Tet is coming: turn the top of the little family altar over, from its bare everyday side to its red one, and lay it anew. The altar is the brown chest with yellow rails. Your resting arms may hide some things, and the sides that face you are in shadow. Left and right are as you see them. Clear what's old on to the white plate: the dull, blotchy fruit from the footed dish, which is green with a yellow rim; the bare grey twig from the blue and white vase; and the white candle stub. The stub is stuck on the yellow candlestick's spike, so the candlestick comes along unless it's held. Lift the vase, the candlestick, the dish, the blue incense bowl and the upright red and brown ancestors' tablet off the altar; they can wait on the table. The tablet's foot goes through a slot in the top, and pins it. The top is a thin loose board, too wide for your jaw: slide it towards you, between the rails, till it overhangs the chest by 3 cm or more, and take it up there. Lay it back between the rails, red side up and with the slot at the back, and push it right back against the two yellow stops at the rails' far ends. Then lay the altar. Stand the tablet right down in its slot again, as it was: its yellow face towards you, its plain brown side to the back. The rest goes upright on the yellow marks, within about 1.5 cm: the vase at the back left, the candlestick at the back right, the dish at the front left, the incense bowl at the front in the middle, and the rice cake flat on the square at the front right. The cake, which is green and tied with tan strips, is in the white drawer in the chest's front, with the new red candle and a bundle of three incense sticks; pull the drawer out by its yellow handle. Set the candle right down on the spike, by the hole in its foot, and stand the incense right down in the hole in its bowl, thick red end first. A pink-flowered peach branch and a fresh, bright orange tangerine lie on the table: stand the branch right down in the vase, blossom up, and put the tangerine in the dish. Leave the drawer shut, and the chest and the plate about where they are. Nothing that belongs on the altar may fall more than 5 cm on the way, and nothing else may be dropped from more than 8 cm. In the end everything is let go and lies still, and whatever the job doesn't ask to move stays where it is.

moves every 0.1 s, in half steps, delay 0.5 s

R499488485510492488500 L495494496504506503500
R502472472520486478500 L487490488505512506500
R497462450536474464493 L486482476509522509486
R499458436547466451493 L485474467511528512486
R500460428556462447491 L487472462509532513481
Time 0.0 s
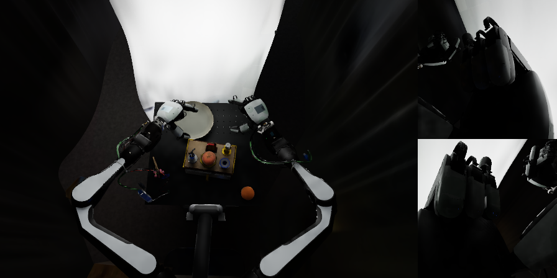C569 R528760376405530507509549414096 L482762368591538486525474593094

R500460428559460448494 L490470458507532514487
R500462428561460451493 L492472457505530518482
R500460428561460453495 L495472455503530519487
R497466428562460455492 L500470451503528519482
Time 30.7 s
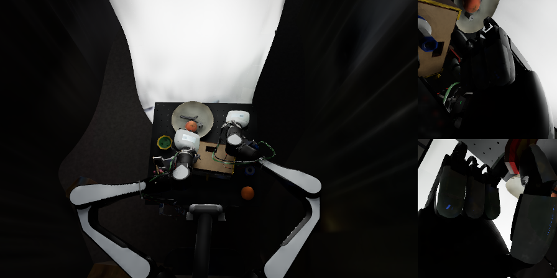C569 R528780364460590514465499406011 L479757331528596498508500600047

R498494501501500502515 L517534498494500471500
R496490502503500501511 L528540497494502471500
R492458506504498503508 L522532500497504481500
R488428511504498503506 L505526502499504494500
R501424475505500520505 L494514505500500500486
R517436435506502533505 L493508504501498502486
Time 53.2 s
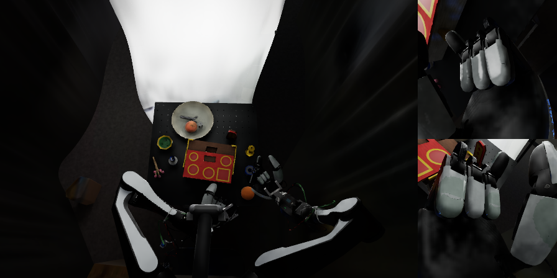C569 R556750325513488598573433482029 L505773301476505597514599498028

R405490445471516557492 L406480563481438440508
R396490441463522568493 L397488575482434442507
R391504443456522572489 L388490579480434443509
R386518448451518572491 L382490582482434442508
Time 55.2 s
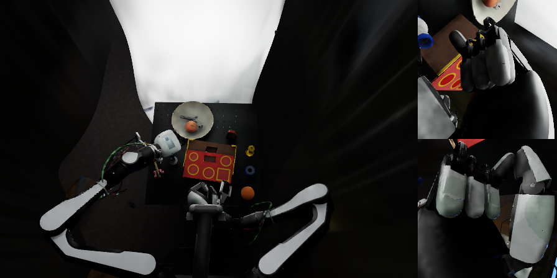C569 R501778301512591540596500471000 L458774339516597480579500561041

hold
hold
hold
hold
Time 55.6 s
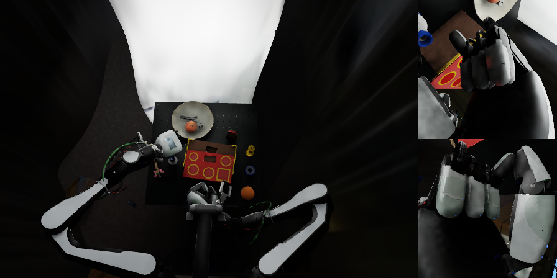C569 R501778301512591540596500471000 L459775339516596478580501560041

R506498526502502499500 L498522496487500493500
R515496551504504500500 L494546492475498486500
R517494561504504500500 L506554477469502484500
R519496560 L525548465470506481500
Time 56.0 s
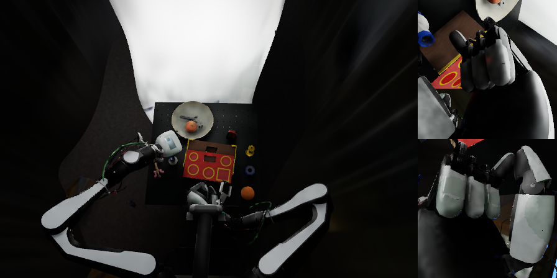C569 R501777301512591540596500471000 L459775338515596478580501560042

R514498554 L527532477484506486500
R516498553 L515526495496506493500
R511494539500500500500 L503516501499502498487
R505490527 L497510499498500501487
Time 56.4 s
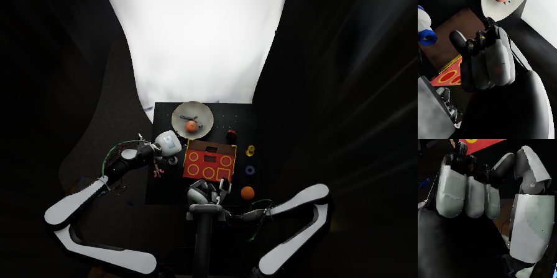C569 R501778305512591540596500471000 L459779337523592469580501560042

R505488520 L497504499500500500461
R506486517 L497502499500500500466
R509492522 L496504497498500501480
R512498528 L497502499498500501484
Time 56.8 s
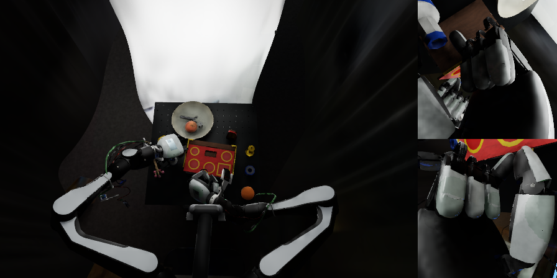C569 R503777314512591541596501472000 L464784334530587460582498558041

R508500525 L497502499501500502484
R508502521 L500502500501500502484
R506504512
R506504508
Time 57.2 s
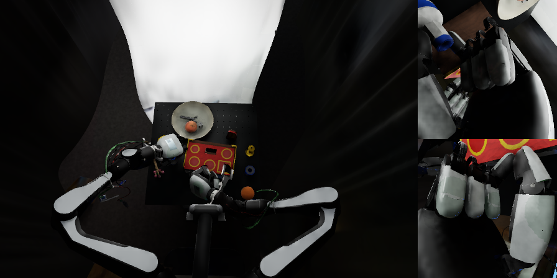C569 R503776317511591540596501472000 L463785334530587460581498558020

R505504504
R505504502
R506504504
R506504504
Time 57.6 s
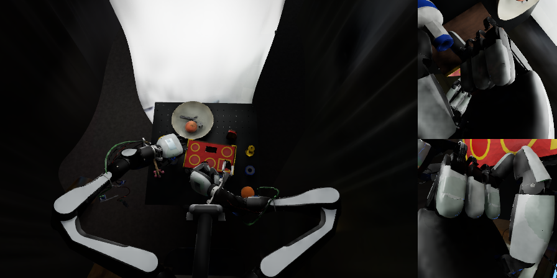C569 R503775320511590542596501472000 L463785334530587460582498558020

R505504502
R505504502
R505504502
R503502501
R498466505501500502500 L512462492504496495490
R493428508503500505500 L525422483510494488490
R508430485517490494514 L534372492519478479490
R519448459529478481507 L532338511528460475490
R531454455544472467505 L550360528522458477490
R536438473560468458505 L574392536513464482490
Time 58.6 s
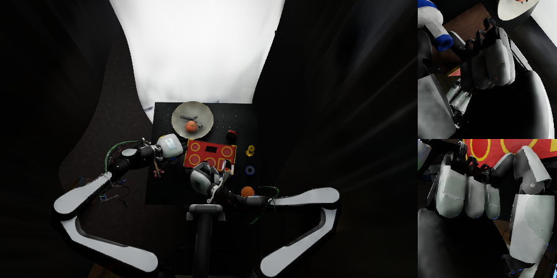C569 R504775321511591541596500472000 L463785334529587460581499558020

R541436493567472455506 L607452547497474495490
R547450501563476452506 L631494550487484502490
R556472512560480447508 L604534528482492509490
R560486521557482444507 L561554509481494512490
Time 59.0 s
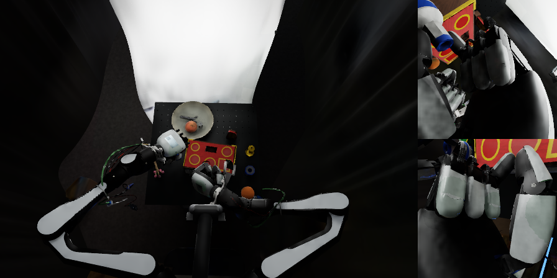C569 R506765319516582554598495480002 L470764334543587477569485571020

R565496530554484439509 L532542502488498506490
R567500535555484436508 L517526503496500500490
R566500536557482435511 L513506503
R564498537558480433509 L508502498
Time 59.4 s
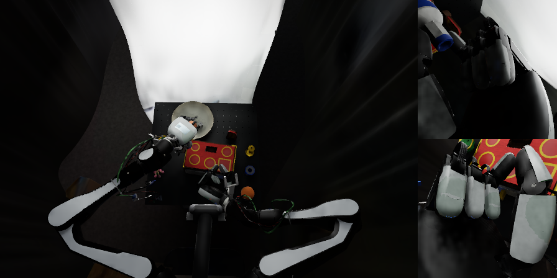C569 R513754318522544587595470491002 L482758344546587485553487584020

R560496534559478430511 L507500496
R558494535559476430509 L507500496
R556494535557476431510 L507500496
R555492533557474431509 L507500496
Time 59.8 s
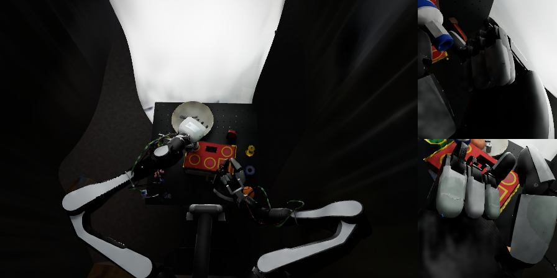C569 R523752323520504598581443486006 L487764345543588481550494586021

R552492532557474431510 L505500497
R550492533559472430509 L505500497
R547496535558472433510 L504500498
R544502534556470433509
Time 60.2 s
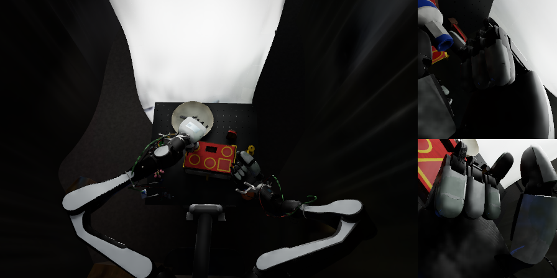C569 R535751331491456589548420465013 L488764345543589482550493586021

R536510531554470434509
R527516531555468436508
R520526530553466437508
R514532531554464439507
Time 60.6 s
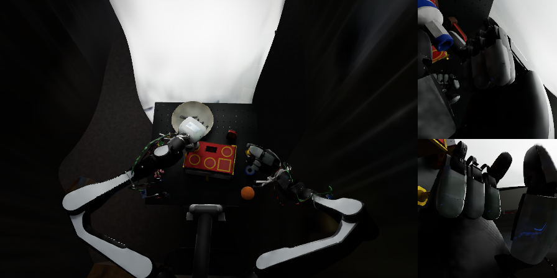C569 R544750337450440562519423440018 L488764346543588481551493586021

R506544529552462440508
R498552528551460441507
R490562525548456440507
R485568523546454441506
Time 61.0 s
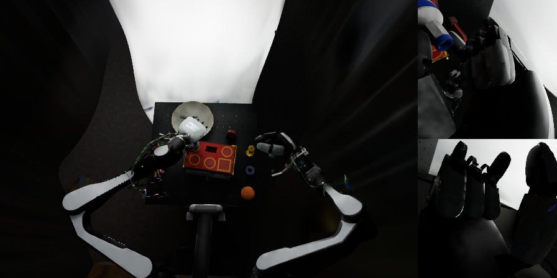C569 R552753343414455526502446416023 L488764346544588481551493586020

R483570524545452443506
R480572523543452444506
R481576521539450444506
R482578518535448446506
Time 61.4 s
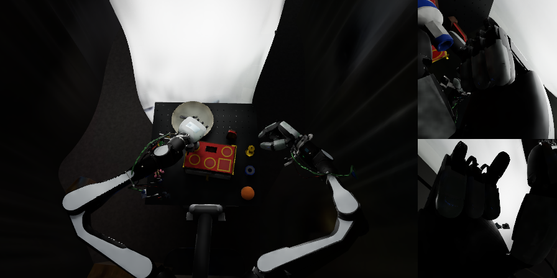C569 R557762348400496492509477403026 L488764346544588481551493586020

R485560510527456457506
R487544502519466468505
R486522498510480484505
R488508499504490495505
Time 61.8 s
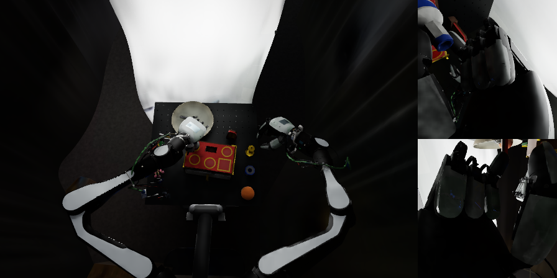C569 R559776352416544469534498406027 L488764346544588481551493586020

R489500501502496499505
R491500500500498500505
R490500498500498500505
R492502497502496499505
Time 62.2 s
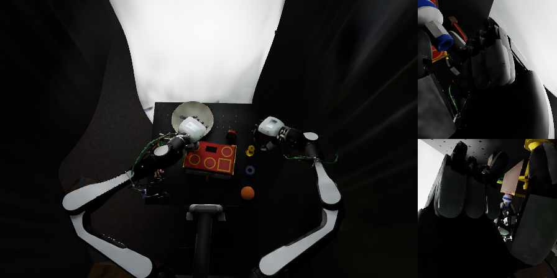C569 R559787353442571460556500417028 L488764346544588481551493586020

R495502498
R495500498
hold
hold
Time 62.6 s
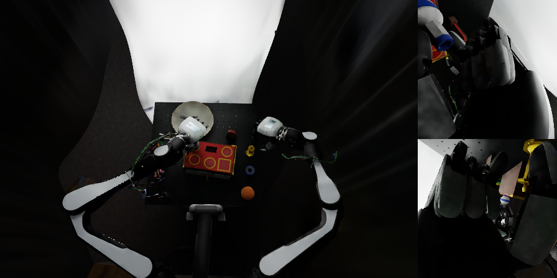C569 R559787354443571460557500418029 L488764346544588481551493586020

hold
hold
hold
R492516488489502510500 L500500500500500500525
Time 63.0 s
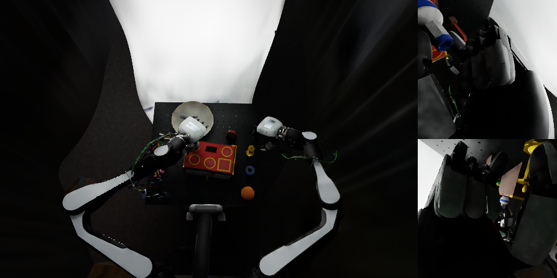C569 R559787354444572460558500419029 L488764346544588481551493586020

R484530477479502520500 L500500500500500500525
R460520462475498526500 L504494498502500499520
R438502453480494531500 L504488500504500498513
R450498467490496521500 L522466491504502498509
R474508484496500506500 L539446485504504498507
R497512495499502498490 L531450460511516504505
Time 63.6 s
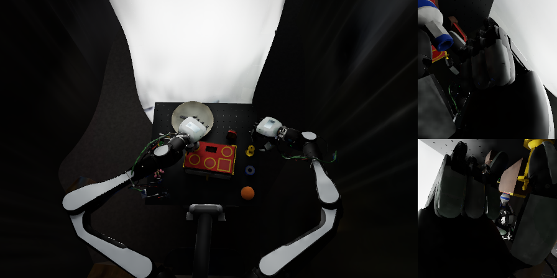C569 R557788352439567457558500418029 L488764345544588481551494586024

R504504500499502498490 L513466437517528512505
R505500502500500500472 L505482421526544520500
R505500502500500500475 L500490424535556525500
R502494504502502499486 L502516425536564527500
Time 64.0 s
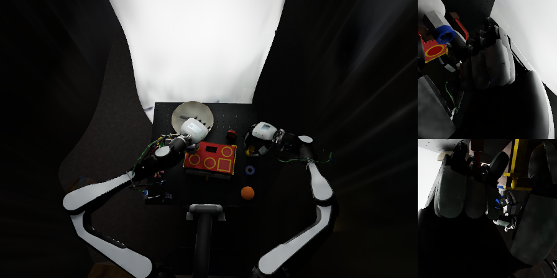C569 R548788346431552450559501419029 L491762343544587480551494586035

R499488503503502501493 L500544428534562528500
R491458505505498504493 L493582434532562531500
R488430511506496508493 L494606436529566530500
R471386508512488514493 L501606439528564524500
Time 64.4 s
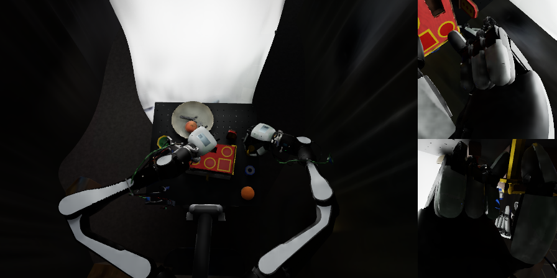C569 R548790346431552450559500419015 L495756334533593482568490573035

R458358501516480514493 L507598443528560515500
R438360493516472514493 L515556463523544502500
R428374492515470512493 L516526478517528494500
R401430483507464501493 L512502496512514494500
